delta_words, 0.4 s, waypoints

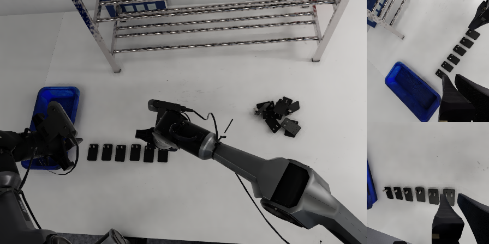R -169 767 272, -30 94 19, 94 32 -10, 29. L -363 649 252, 21 88 43, 54 26 -80, 18. Camera 823, -13 91 39, 99 14 0

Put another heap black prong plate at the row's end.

R right 140 up 53 away 53 tipnear 2 cw 13 tipright 3 open 1 L right 0 open 1
